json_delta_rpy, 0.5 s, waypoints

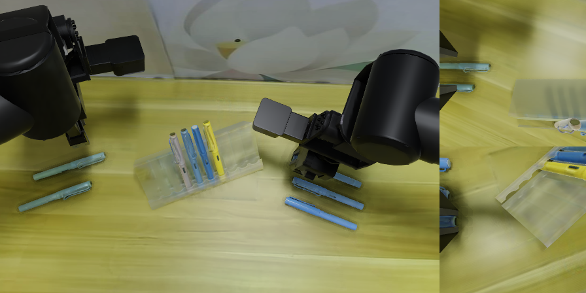R 350 -99 30, 7 17 -98, 94 -34 0, 13. L 374 276 121, -26 2 -97, -91 -33 24, 33. Camera 157 44 839, 26 0 -97, 1 -100 0

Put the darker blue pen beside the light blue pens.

{"right": {"position": {"x": -2.4, "y": -0.4, "z": -7.6}, "rotation": {"roll": -0.5, "pitch": 0.4, "yaw": -0.1}, "grip": 0.31}, "left": {"rotation": {"roll": -0.1, "pitch": 0.0, "yaw": 0.1}}}
